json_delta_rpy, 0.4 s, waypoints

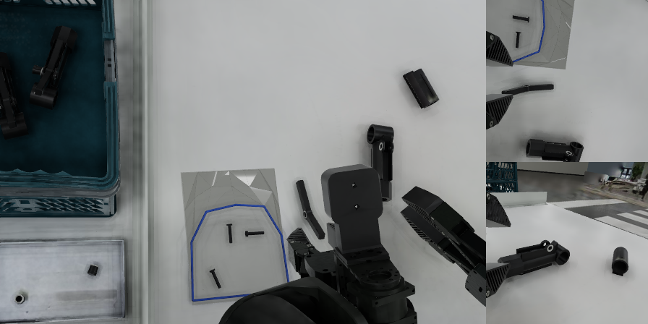R 455 -251 66, 77 49 -42, -24 -38 -89, 41. L 407 -91 105, 47 -13 -87, 11 -97 20, 32. Camera 295 193 846, 26 -25 -93, -6 -97 24

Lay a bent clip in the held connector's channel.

{"right": {"position": {"x": 5.3, "y": 9.7, "z": 6.7}, "rotation": {"roll": -37.9, "pitch": 2.9, "yaw": 10.0}, "grip": 0.49}, "left": {"position": {"x": 0.5, "y": -0.1, "z": 0.6}, "rotation": {"roll": 0.0, "pitch": -0.1, "yaw": 0.0}, "grip": 0.29}}
